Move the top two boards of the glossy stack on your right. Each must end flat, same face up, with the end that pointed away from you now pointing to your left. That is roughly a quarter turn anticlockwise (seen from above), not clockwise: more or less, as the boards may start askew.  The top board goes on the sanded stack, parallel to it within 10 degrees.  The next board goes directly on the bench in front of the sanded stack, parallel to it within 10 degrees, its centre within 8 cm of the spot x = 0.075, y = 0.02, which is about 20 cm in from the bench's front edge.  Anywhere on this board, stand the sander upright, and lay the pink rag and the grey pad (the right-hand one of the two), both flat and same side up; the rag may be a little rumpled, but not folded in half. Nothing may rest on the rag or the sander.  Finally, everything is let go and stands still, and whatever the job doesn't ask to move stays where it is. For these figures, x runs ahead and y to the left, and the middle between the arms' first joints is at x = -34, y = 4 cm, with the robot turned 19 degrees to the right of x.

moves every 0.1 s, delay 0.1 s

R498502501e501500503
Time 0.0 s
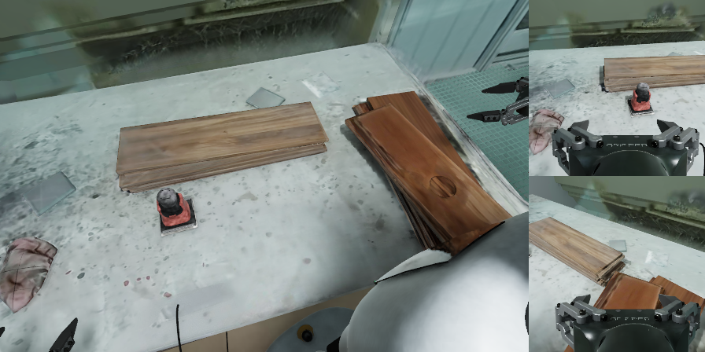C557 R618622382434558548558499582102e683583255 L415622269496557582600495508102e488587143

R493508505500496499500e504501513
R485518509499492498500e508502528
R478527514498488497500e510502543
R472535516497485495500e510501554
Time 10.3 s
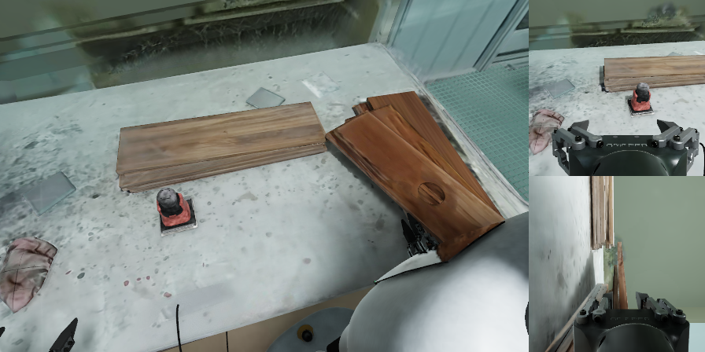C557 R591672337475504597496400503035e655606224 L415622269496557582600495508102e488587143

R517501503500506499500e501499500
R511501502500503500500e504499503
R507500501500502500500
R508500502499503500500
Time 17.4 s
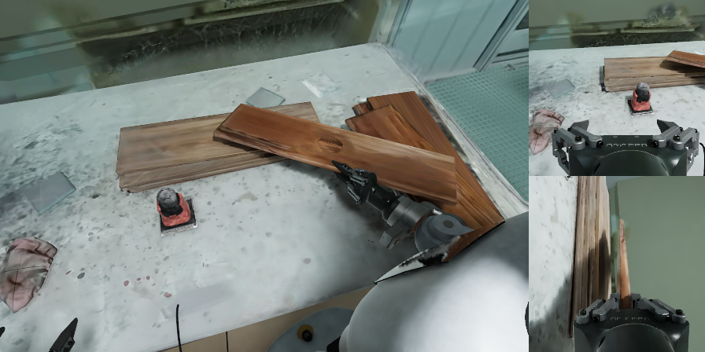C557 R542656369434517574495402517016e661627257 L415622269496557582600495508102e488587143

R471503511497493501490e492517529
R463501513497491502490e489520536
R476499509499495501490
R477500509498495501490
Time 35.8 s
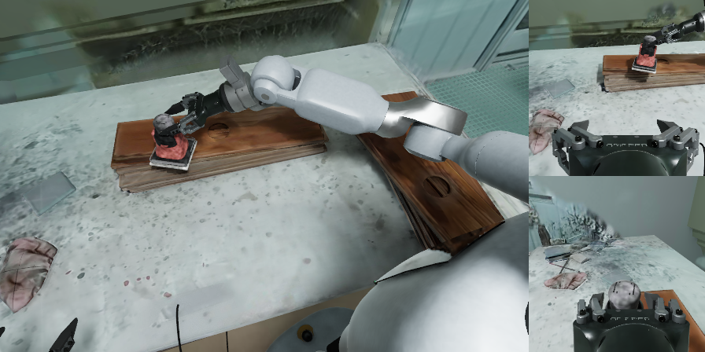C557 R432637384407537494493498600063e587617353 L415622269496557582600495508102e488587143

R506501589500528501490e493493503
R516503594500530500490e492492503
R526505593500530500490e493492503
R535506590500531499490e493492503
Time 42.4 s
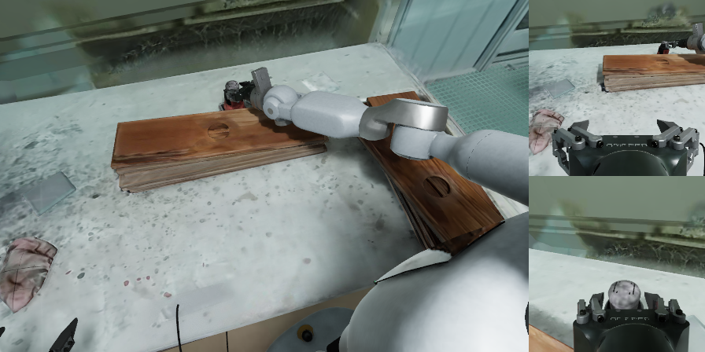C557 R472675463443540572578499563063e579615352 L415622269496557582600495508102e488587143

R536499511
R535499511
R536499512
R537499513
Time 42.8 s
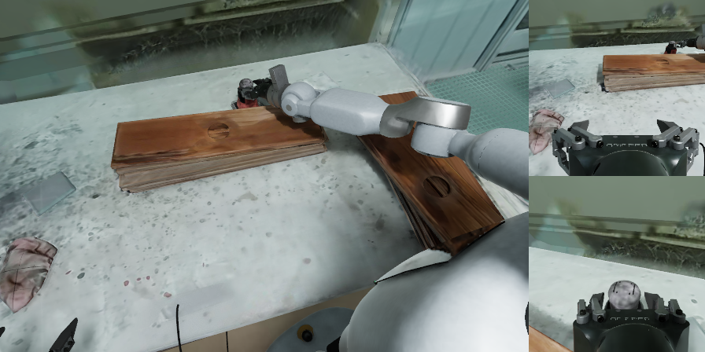C557 R484675466442540571577499564063e592616354 L415622269496557582600495508102e488587143

R538499513500504500490
R538499514500505500490
R538499514501506499490
R538499514501508499490
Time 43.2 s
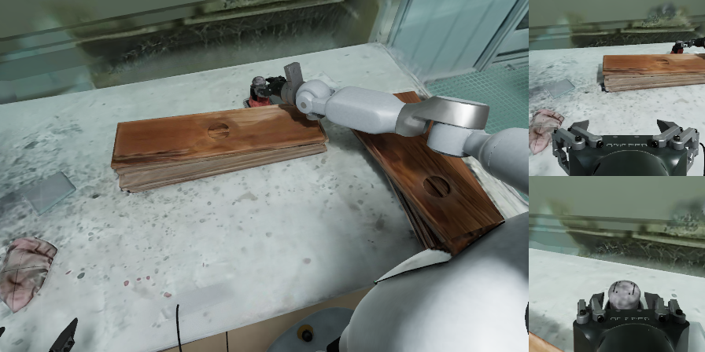C557 R494675468444540572579499562063e600616355 L415622269496557582600495508102e488587143

R538499515501510500490
R537499516500512500490
R536499517500515500490
R535499518501517499490
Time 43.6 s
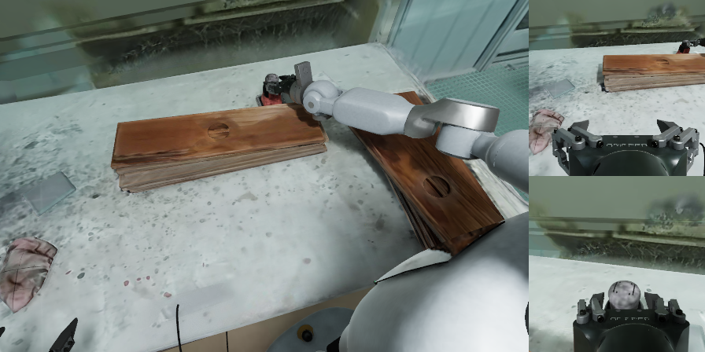C557 R507675473454540579586499551062e604617354 L415622269496557582600495508102e488587143

R532500517501520499490
R530500517500521500490
R527500516500521500490
R527500516500521500490
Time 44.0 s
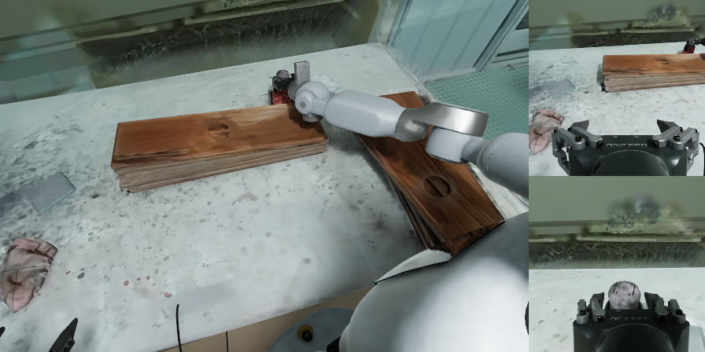C557 R518675478479540589597499524062e597619353 L415622269496557582600495508102e488587143

R521500512500514500490
R519500511500512499490
R521500511500514499490
R522500511500514499490
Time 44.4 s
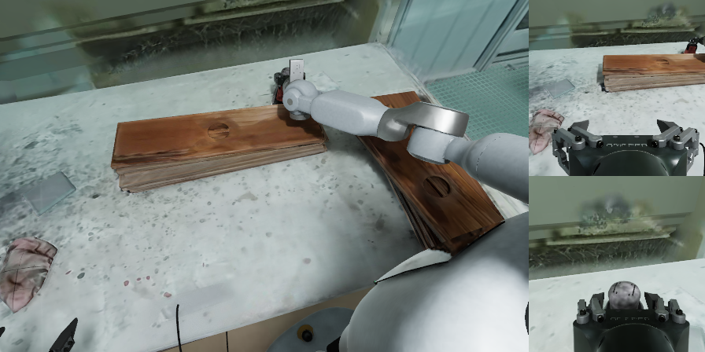C557 R522675481493540591600499508062e588618352 L415622269496557582600495508102e488587143

R518500508500509499490
R517500507500508499490
R517500507500509499490
R517500507500509499490
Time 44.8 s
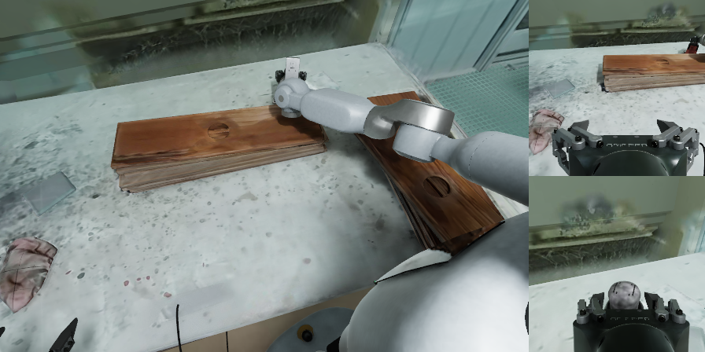C557 R525675482503540592600499497062e580616352 L415622269496557582600495508102e488587143

R515500505500506499490
R512500504500504499490
R508500504
R507501504
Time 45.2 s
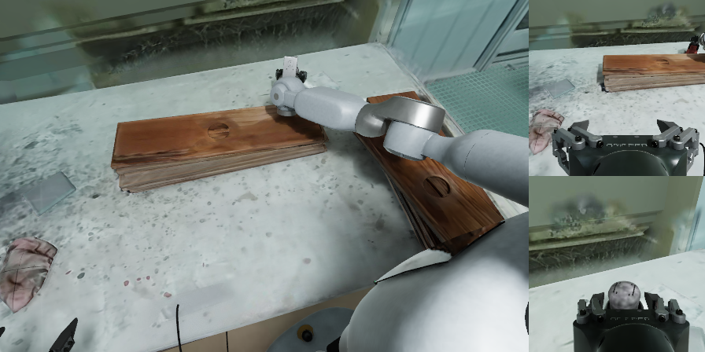C557 R526675483508540591600499491062e574614351 L415622269496557582600495508102e488587143

R507502504e496493503
R507502503
R507501503
R508502501
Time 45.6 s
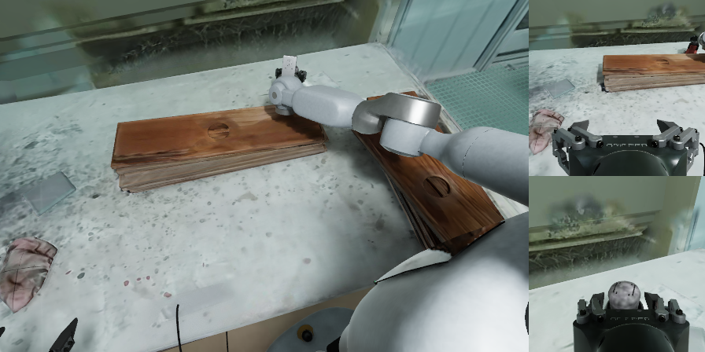C557 R526675484509540591600499490062e572612352 L415622269496557582600495508102e488587143

R508502501
R507501501
R507501501
R506501501
R506501501
R506501501
R505501501
R504501501
R502501500
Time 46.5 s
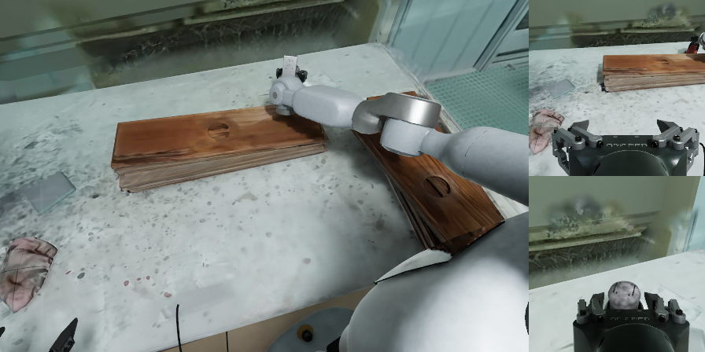C557 R527675484510540591599499490062e572612352 L415622269496557582600495508102e488587143

hold
hold
R501501500500500500529
R501501500500500500529
R500501500500500500526
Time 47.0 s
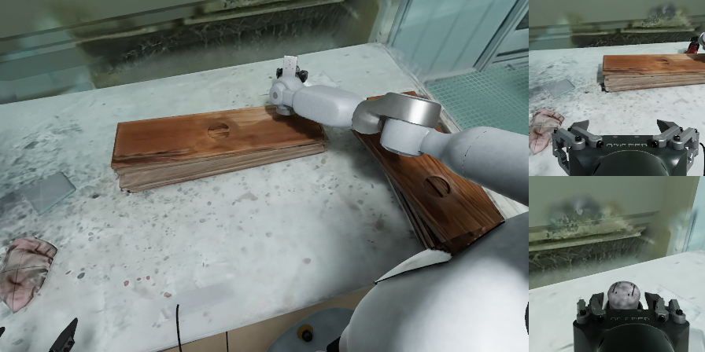C557 R528675484511540591599498489072e572612352 L415622269496557582600495508102e488587143

R494499499500499501509
R492498499
R494498499
R497499500
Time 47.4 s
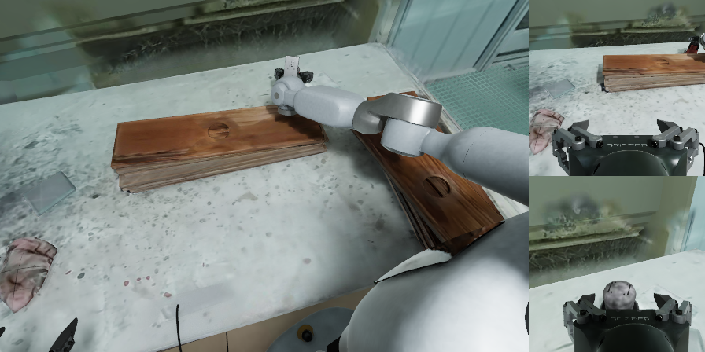C557 R529676484511540591599498489089e572612352 L415622269496557582600495508102e488587143

R498499500
R498498497
R499497495
R498492486
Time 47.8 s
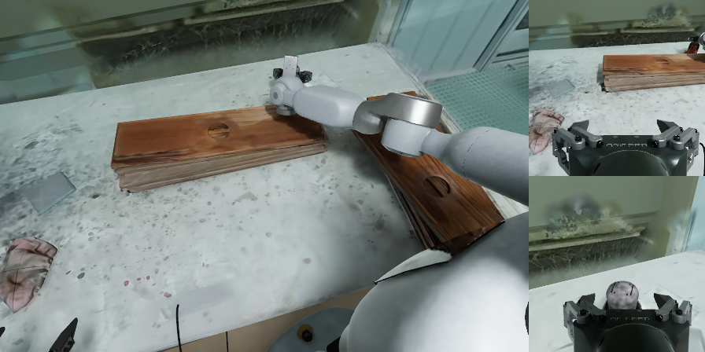C557 R528675484510540591599498490089e574612352 L415622269496557582600495508102e488587143

R498488479
R492480469
R490475462
R496476464501497498500
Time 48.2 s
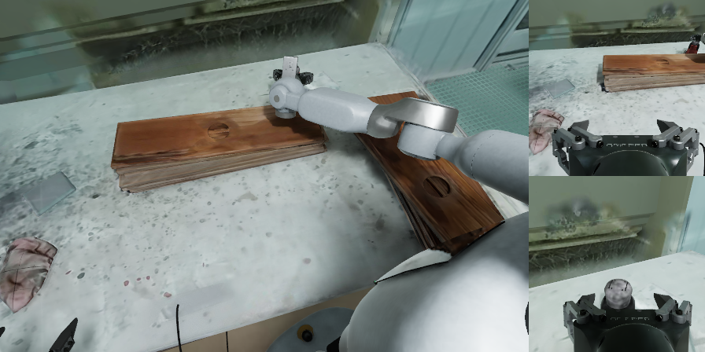C557 R528669474512540591599497488089e584616353 L415622269496557582600495508102e488587143

R504478468502496495500
R511480470502497494500
R506489480501498497500
R506488480501497496500
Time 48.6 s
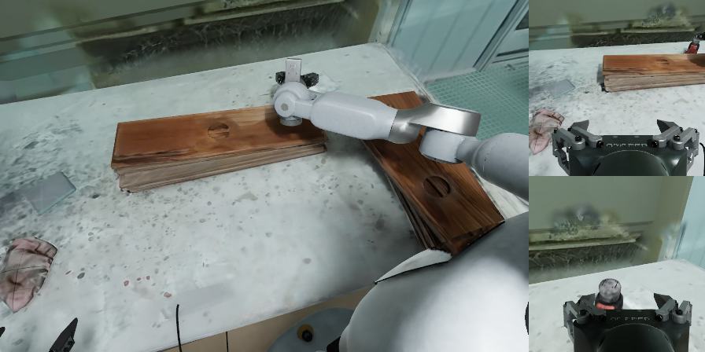C557 R530661462511538592599492491089e597619353 L415622269496557582600495508102e488587143

R513485476502497493500
R515482472502496492500
R509489480501497495500
R509488480501497496500
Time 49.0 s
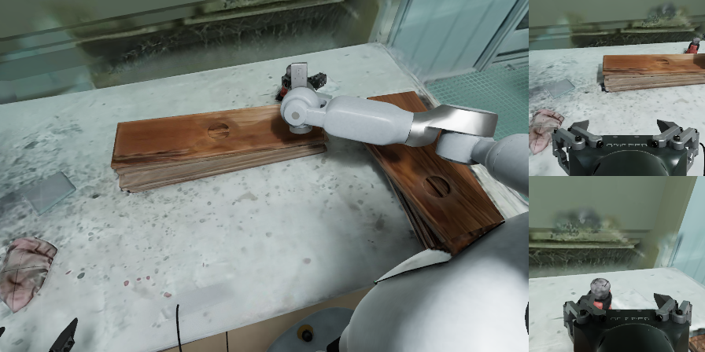C557 R535654452511535593598483495089e606620352 L415622269496557582600495508102e488587143

R512488478501498494500
R511488478501498494500e517507492
R507490482501498496500e513510491
R508493486501498498500
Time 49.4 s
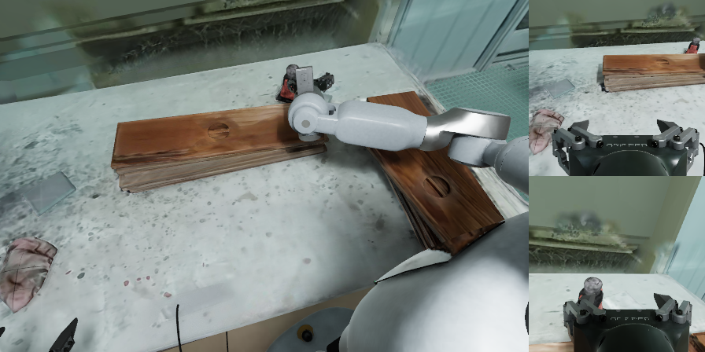C557 R538650445511533594597476497089e612620351 L415622269496557582600495508102e488587143

R508493489501499498500
R507494491501499497500
R504495493e504510491
R504497494e503512489
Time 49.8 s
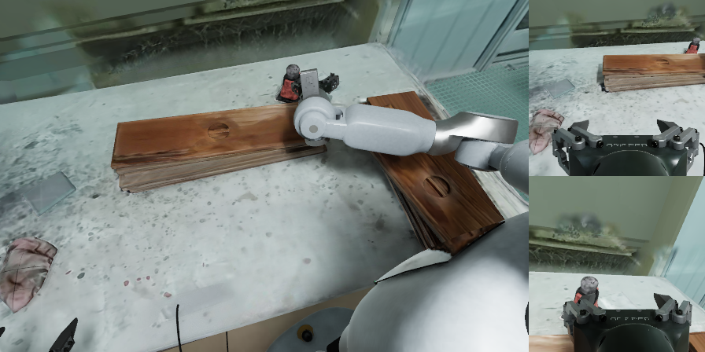C557 R541647441510531594596472498089e615622349 L415622269496557582600495508102e488587143

R503499494499500500500
R502497495500499499500
R503496496
R504498496500500498500e501509491
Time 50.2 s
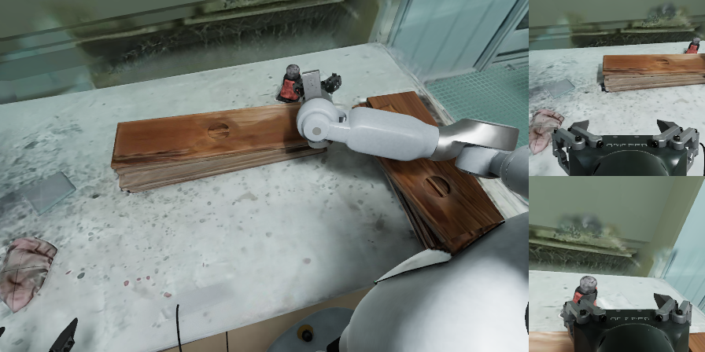C557 R542646439510531594596471499089e616625347 L415622269496557582600495508102e488587143

R503498496e499512490
R501501497
hold
hold
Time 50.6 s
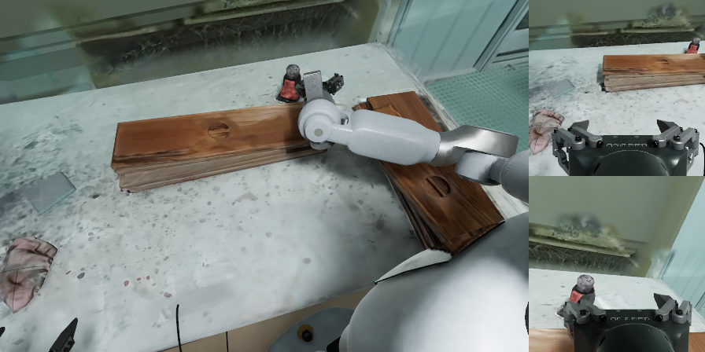C557 R543645438511531594595470499089e617628344 L415622269496557582600495508102e488587143

hold
R500501499e501501499
R502503498501500499500e502504496
R504507495502499498500e504508491
R506513492502499497500e506512487
R509518489502499495500e508514482
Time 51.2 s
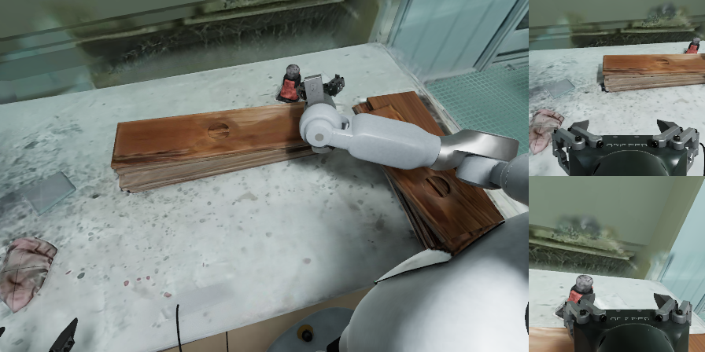C557 R544646437511529595595468499089e618630342 L415622269496557582600495508102e488587143

R511520486502498494500e510517478
R513523482502498493500e512519473
R515525479503498492500e514519469
R517527476503498491500e516519465
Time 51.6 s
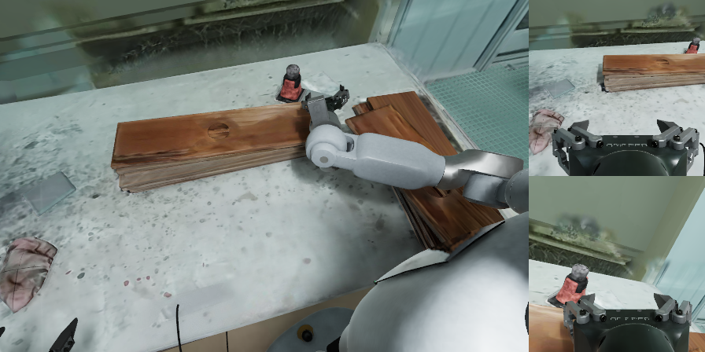C557 R549653432511523597591459500089e622636332 L415622269496557582600495508102e488587143

R520528472503497490500e518518461
R522528469503497489500e521517457
R525528465503497487500e521514454
R525527462503497486500e522511452
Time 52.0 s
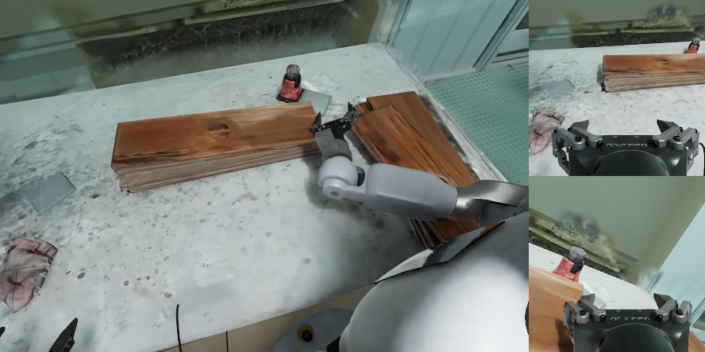C557 R556661422509514599584445500089e629643317 L415622269496557582600495508102e488587143

R526527459502497485500e523508450
R527525457502497484500e524504449
R528523455502496483500e525500448
R528521454501496482500e525495447
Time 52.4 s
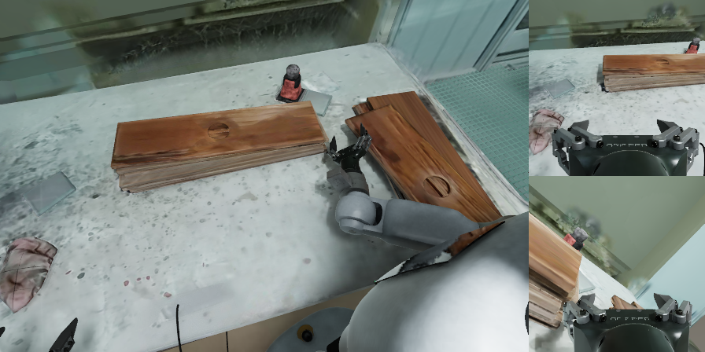C557 R566668406506507600569428501089e638645297 L415622269496557582600495508102e488587143

R527519453501496482500e524491448
R526516452501496482500e523487449
R525515452500495481500e523483451
R524512453500495481500e522480454
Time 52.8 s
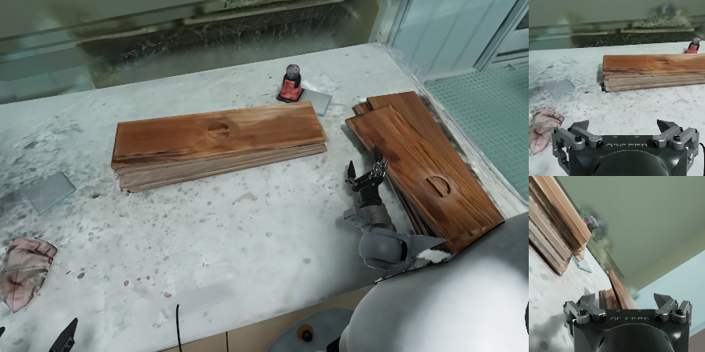C557 R575673387500502600547412502089e648642277 L415622269496557582600495508102e488587143

R523510455500495482500e520478457
R520508456500495483500e518476461
R519507459500495483500e516475465
R516506462500495484500e514476469
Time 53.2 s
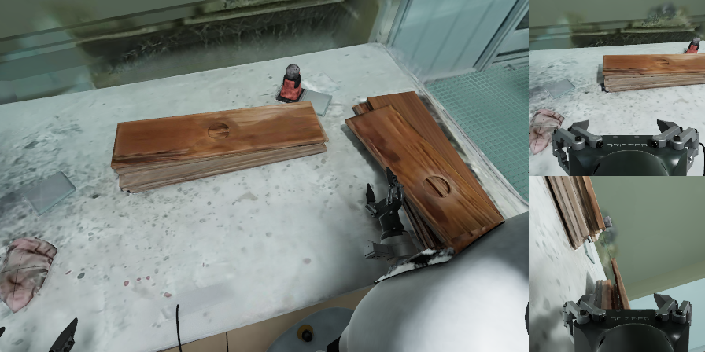C557 R582675370492501600523403503089e656633261 L415622269496557582600495508102e488587143

R515505466500496486500e512476473
R513503470499496488500e511478477
R510502475499496490500e509480481
R508501480500497492500e507484485
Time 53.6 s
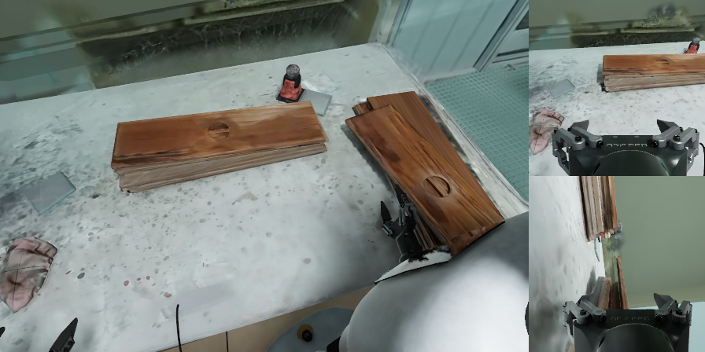C557 R587676357486503599503400504089e660624250 L415622269496557582600495508102e488587143

R507501485500498494500e504488489
R504501491499499496500e503492494
R502500497e501497498
hold
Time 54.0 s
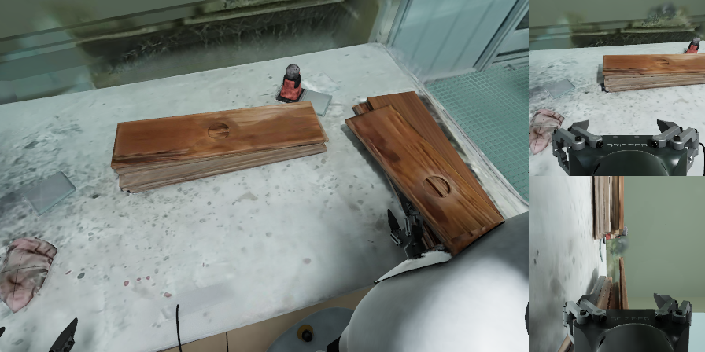C557 R588676352483505598495400504089e662620246 L415622269496557582600495508102e488587143

hold
hold
hold
R510500501501504500460
R520500501501508500460
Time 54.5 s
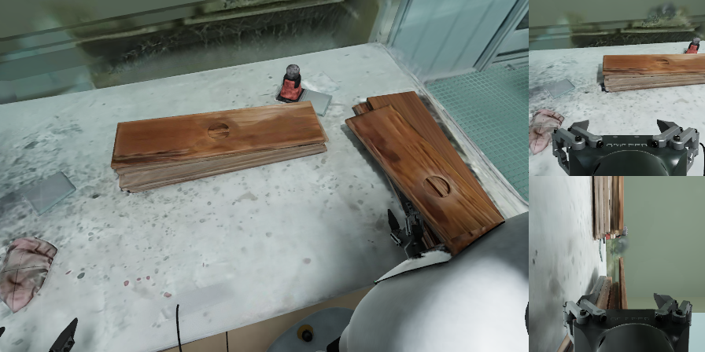C557 R589676352484505599495400504085e662620245 L415622269496557582600495508102e488587143

R523502501500509500460e482498471
R520502500499508500472e480497469
R519502500499507500484
R510501500500504500493
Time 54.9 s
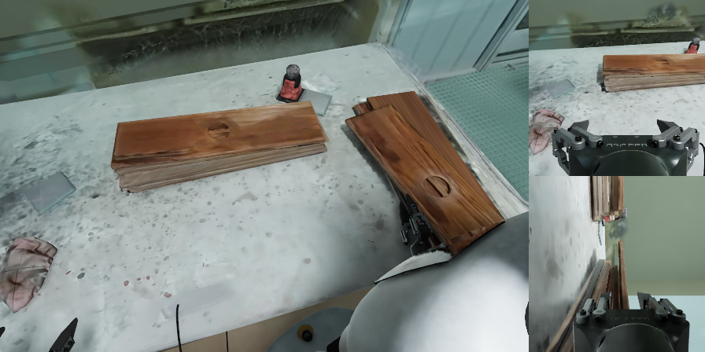C557 R597676352495505600496400504038e656619237 L415622269496557582600495508102e488587143

R507500501500503500500e485499482
R508500500500503500500e482498479
R511501499500504500500
R508501500500503500500
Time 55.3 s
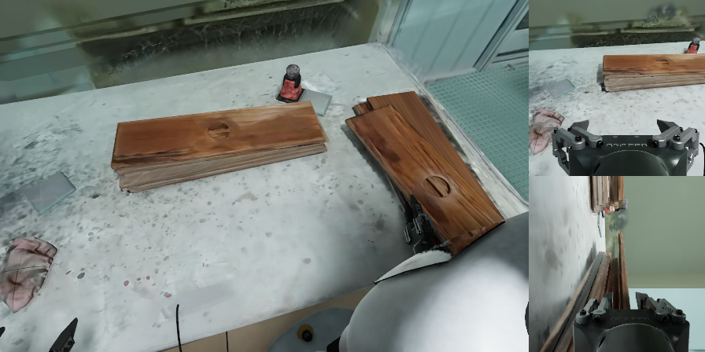C557 R600676352499504600496400504035e651619231 L415622269496557582600495508102e488587143

R506501500
R506501500500502500500e489499489
R506500500500503500500e487500488
R507502500499503501500
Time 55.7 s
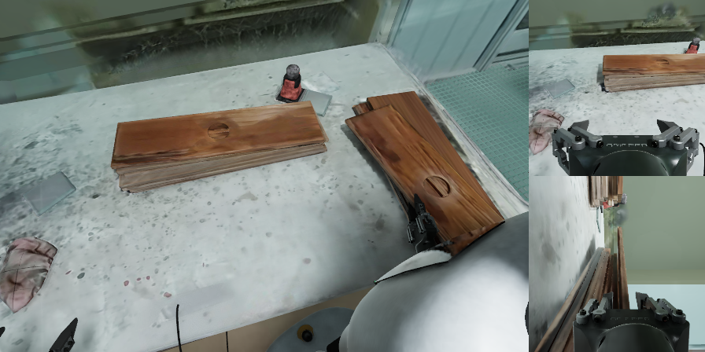C557 R602675352502504600496400504035e649618229 L415622269496557582600495508102e488587143

R504501500
hold
hold
hold
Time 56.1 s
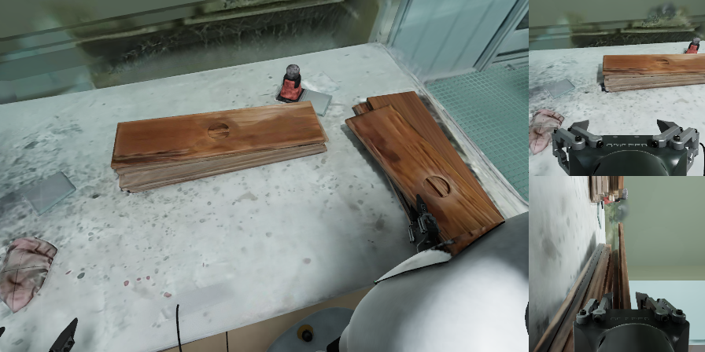C557 R604676352504505600496400505035e648618227 L415622269496557582600495508102e488587143

hold
R500501500500500500465
R500500500500500500465
R500500500500500500476
R500501500500500500486
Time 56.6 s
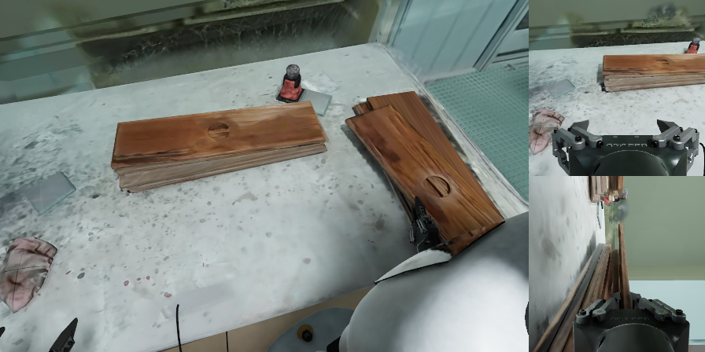C557 R604676352504505600497400505015e648618227 L415622269496557582600495508102e488587143

R500501500500500500486
R500500500500500500486
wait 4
R500494500
R499487500
R498475503
R496466506
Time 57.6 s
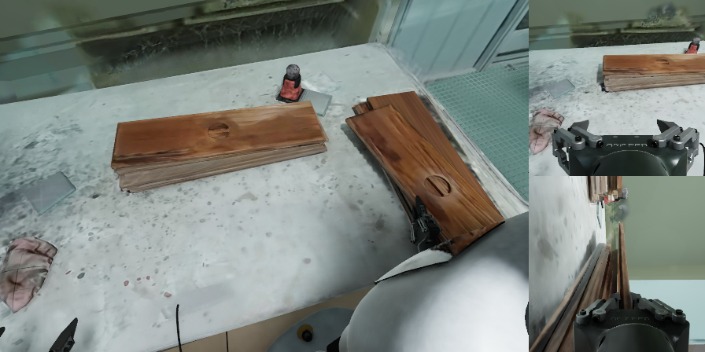C557 R604674352504506600497400507015e648617226 L415622269496557582600495508102e488587143

R494457509e500487490
R492450511504499500490e496488487
R497461509505500500490
R500477506505501499490
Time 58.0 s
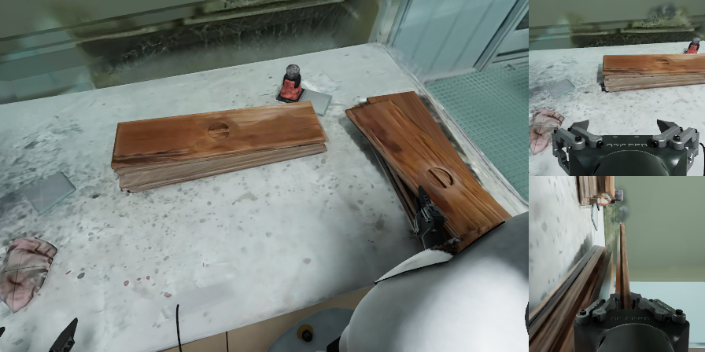C557 R602664354504509600497400509016e649612223 L415622269496557582600495508102e488587143

R500488503504500499490
R498488503503500499490
R498487503504499499490
R498487503504499499490
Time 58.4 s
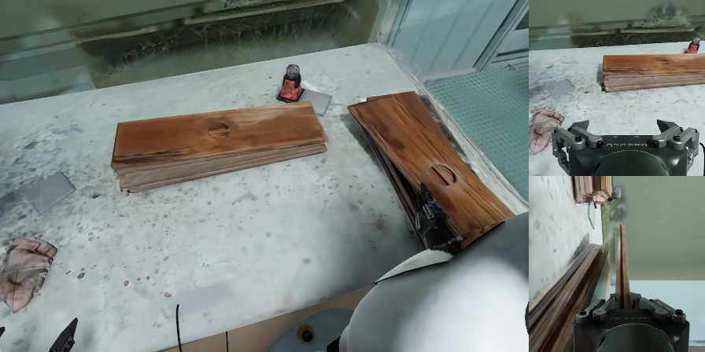C557 R603662355505508600497400508016e649611223 L415622269496557582600495508102e488587143

R498490503503499500490
R500495502
R500496501
R500497501
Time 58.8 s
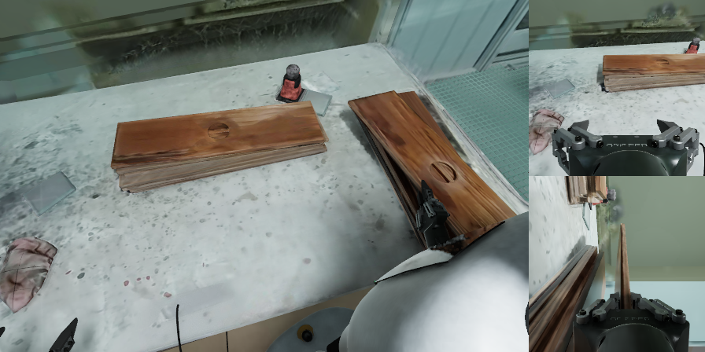C557 R602660355504506600497400506016e649611223 L415622269496557582600495508102e488587143

hold
hold
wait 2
R499504503500498500490
R499509506500496500490
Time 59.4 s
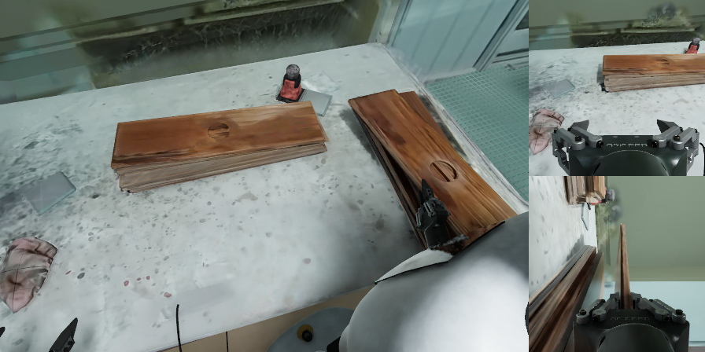C557 R602659356503505600497400505016e650612223 L415622269496557582600495508102e488587143

R498516510500493499490
R498521513500491499490e505508510
R498523513500491499490e504509511
R500522511499493499490
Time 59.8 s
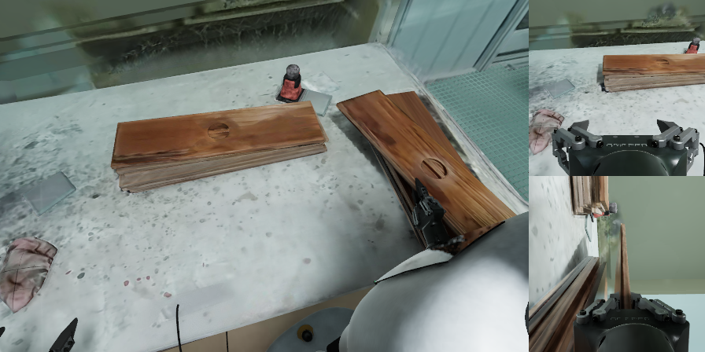C557 R600664360492504600497400504016e652613227 L415622269496557582600495508102e488587143

R501516507499496499490
R501513504
R501513502
R501511501
